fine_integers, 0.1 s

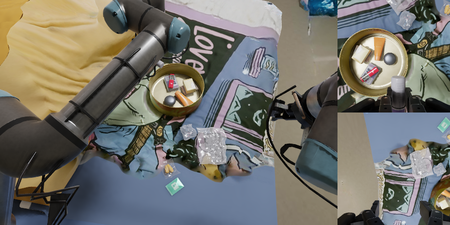R 471 -328 388, 32 -4 -95, 14 99 1, 68. L 730 77 254, -1 0 -100, -86 52 1, 23. Camera 140 -76 914, 49 9 -86, 18 -98 0
47112,-32784,38751,1920,28084,-221,6842,73022,7684,25433,15387,-27289,-23,2288

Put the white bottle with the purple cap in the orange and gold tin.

47119,-32779,38736,1917,28094,-204,6864,74922,7149,18023,17314,-26197,24,0
